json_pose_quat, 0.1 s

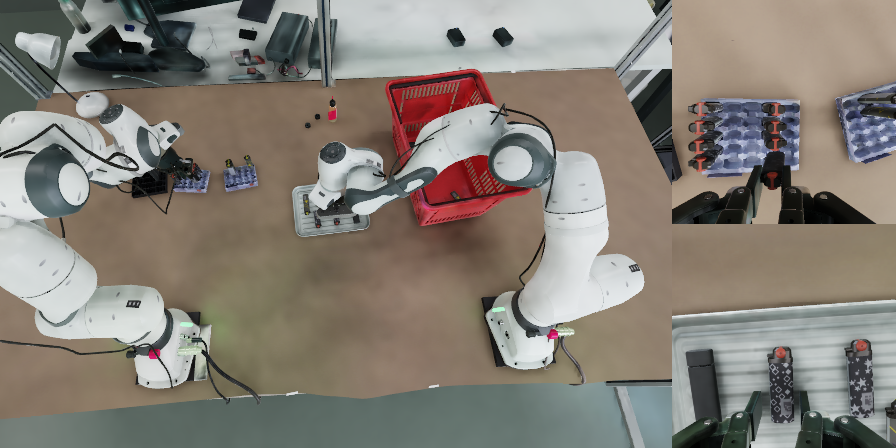R 384 2 16, 0 0 -100, -5 100 0, 36. L 512 506 89, 7 -17 -98, -7 -98 17, 20. Camera -175 15 1166, 41 -1 -91, -5 -100 -1
{"right": {"position": [0.384, 0.002, 0.016], "rotation": [0.002, 0.025, -1.000, 0.000], "gripper": 0.036}, "left": {"position": [0.512, 0.506, 0.089], "rotation": [0.085, 0.995, -0.029, 0.040], "gripper": 0.020}}

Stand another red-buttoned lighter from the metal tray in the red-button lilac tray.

{"right": {"position": [0.386, 0.004, 0.017], "rotation": [-0.001, 0.020, -1.000, 0.001]}, "left": {"position": [0.514, 0.506, 0.075], "rotation": [0.089, 0.994, -0.037, 0.043], "gripper": 0.000}}
